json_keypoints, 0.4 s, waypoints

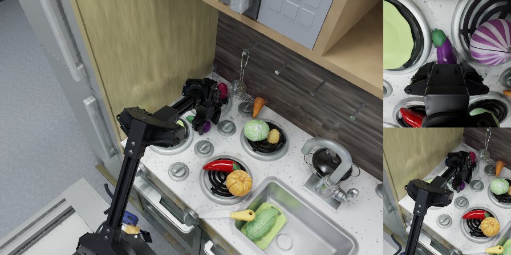R 407 145 18, 1 -1 -100, 100 -3 1, 46. Camera 24 -193 724, 40 42 -82, 73 -68 1
{"arm": {"points": [405.7, 145.7, 137.9, 374.1, 145.6, 17.5, 440.2, 143.4, 18.3]}}

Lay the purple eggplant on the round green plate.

{"arm": {"points": [405.7, 145.6, 137.1, 396.0, 144.8, 17.0, 418.1, 144.1, 17.2]}}
